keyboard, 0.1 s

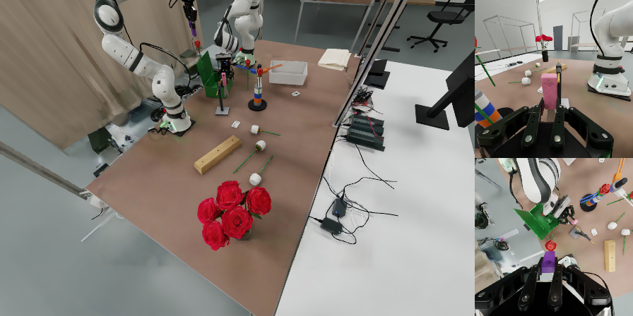R -292 361 1289, -4 100 -4, 58 0 -81, 29. L -125 703 1232, -4 37 -93, -100 4 6, 28. Camera 882, -4 80 60, 100 5 0

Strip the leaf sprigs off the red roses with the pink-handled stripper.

R> x29 L> x28
